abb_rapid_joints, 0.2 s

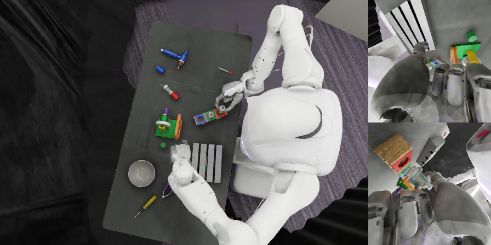R joints 50 -73 -22 121 -73 -59 14, 249 -127 91, 26 82 -51, -96 29 -1, 26, tips -50 -72 198, -49 -107 196, -28 -72 101, -7 -73 95, 13 -82 86. L joints 125 -49 -44 100 -107 3 32, 405 140 169, 1 1 -100, 48 -88 0, 67, tips -56 53 199, -54 133 198, -26 75 101, -7 77 96, 12 80 85. Camera 393 244 1402, 3 -20 -98, -99 -14 0
T_ROB_R: MoveAbsJ [50.3,-73.5,-21.6,120.6,-73.1,-59.2,13.6], vmax, fine, tool0;
T_ROB_R: g_MoveTo 25.9;
T_ROB_R: Set_thumb [-49.7,-71.8,197.7];
T_ROB_R: Set_index [-48.8,-107.1,196.0];
T_ROB_R: Set_middle [-28.0,-72.0,101.2];
T_ROB_R: Set_ring [-7.2,-73.0,95.0];
T_ROB_R: Set_little [13.4,-81.5,86.3];
T_ROB_L: MoveAbsJ [124.8,-48.9,-43.7,100.4,-107.0,3.4,32.1], vmax, fine, tool0;
T_ROB_L: g_MoveTo 67.5;
T_ROB_L: Set_thumb [-56.1,53.0,198.6];
T_ROB_L: Set_index [-54.4,133.2,198.4];
T_ROB_L: Set_middle [-25.8,75.1,101.1];
T_ROB_L: Set_ring [-6.8,77.4,96.2];
T_ROB_L: Set_little [12.5,80.1,85.4];

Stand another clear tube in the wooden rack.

T_ROB_R: MoveAbsJ [47.7,-71.8,-20.0,118.3,-72.2,-59.6,15.0], vmax, fine, tool0;
T_ROB_R: g_MoveTo 12.2;
T_ROB_R: Set_thumb [-50.2,-70.9,198.1];
T_ROB_R: Set_index [-49.0,-107.5,196.1];
T_ROB_L: g_MoveTo 70.1;
T_ROB_L: Set_thumb [-56.0,53.3,198.6];
T_ROB_L: Set_index [-54.3,132.6,198.4];
